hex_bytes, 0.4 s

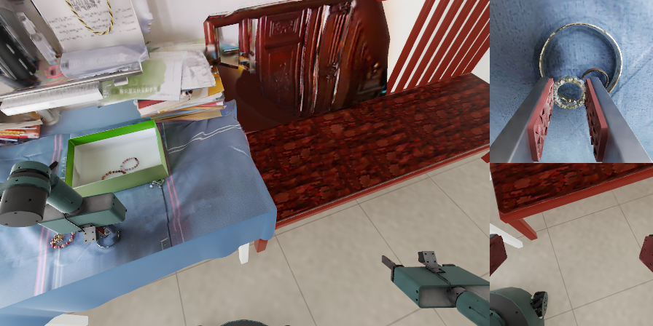R 408 623 143, -3 77 63, 100 2 2, 86. L -372 620 221, 0 100 0, -97 0 -22, 18. Base. Camera 653, 0 81 58, 100 0 0

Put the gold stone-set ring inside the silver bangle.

8008008008008008000008107D582A8087F7808FFF800800800
